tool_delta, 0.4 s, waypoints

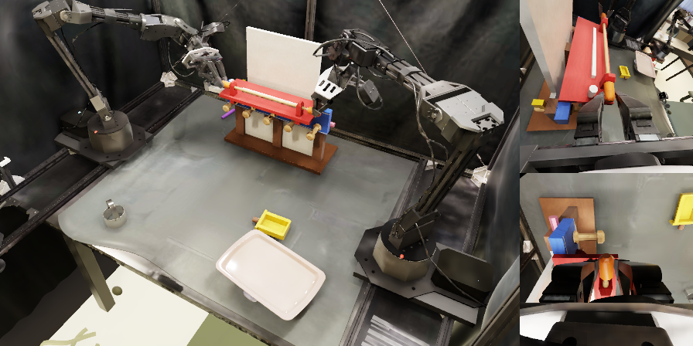R 151 602 896, -23 97 13, -49 1 -87, 18. L -105 609 1041, 65 47 -59, -45 -39 -80, 18. Camera 855, 0 68 74, 100 0 0

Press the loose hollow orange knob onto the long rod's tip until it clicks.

R493500500500500500482 L500500500500500500482
